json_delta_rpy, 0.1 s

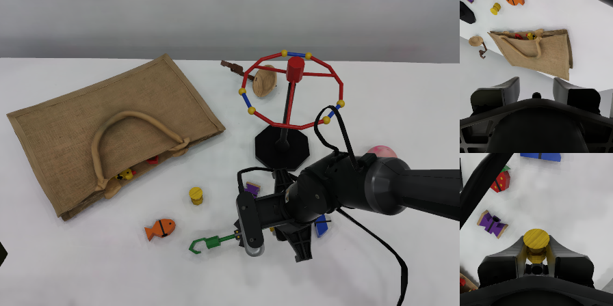R 257 -59 83, 16 20 -97, -95 -24 -21, 21. L 123 298 285, 76 -4 -64, -24 91 -35, 45. Camera 4 1 698, 54 4 -84, 3 -100 -2

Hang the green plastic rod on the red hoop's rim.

{"right": {"position": {"x": -1.2, "y": 7.7, "z": 4.7}, "rotation": {"roll": 1.3, "pitch": -2.9, "yaw": 2.0}, "grip": 0.00}, "left": {"position": {"x": 1.3, "y": -2.3, "z": -2.6}, "rotation": {"roll": -3.0, "pitch": 1.8, "yaw": 1.8}}}
